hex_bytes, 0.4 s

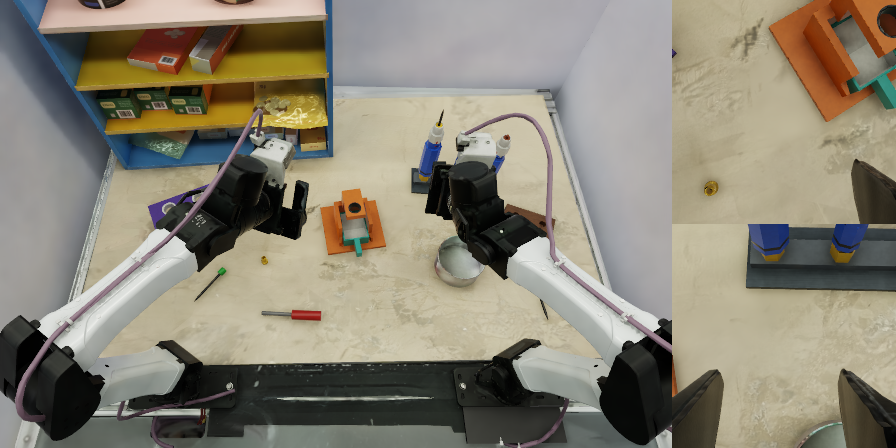R 219 766 498, 2 49 87, 100 3 -4, 54. L -100 753 451, 35 62 70, 92 -10 -38, 86. Camera 949, 0 87 49, 100 0 0

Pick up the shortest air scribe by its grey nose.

7929319CF71D8B484073F800800800800800800000
